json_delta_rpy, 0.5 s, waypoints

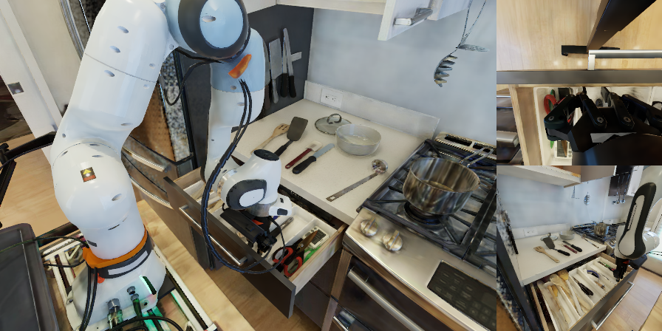R 326 -69 -93, -15 -2 -99, -5 100 -1, 39. Camera -34 -491 652, 51 62 -60, 76 -65 -3

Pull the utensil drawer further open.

{"arm": {"position": {"x": -42.1, "y": -5.2, "z": 7.5}, "rotation": {"roll": 0.5, "pitch": 1.6, "yaw": 0.5}}}
